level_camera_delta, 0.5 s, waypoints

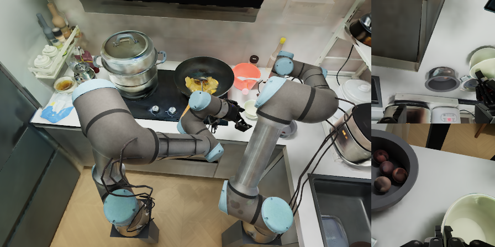R 450 980 738, -21 86 -46, -98 -21 5, 5. L 288 810 555, 77 62 16, -20 0 98, 87. Camera 1031, 1 84 55, 100 -1 0

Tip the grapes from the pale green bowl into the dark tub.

R500503501500500500528 L500500500500500500501
